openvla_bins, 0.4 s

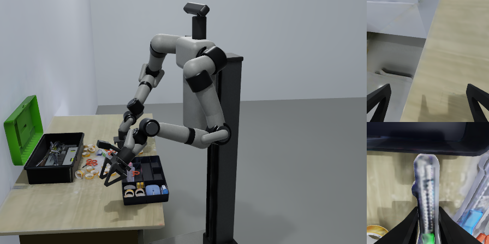R -274 161 1956, 1 94 34, -97 9 -21, 22. L -277 203 1451, -64 76 -13, -36 -15 92, 89. Base. Camera 836, 0 -94 -34

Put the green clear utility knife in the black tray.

125 99 118 126 125 131 0 128 128 128 128 128 128 252 128 128 128
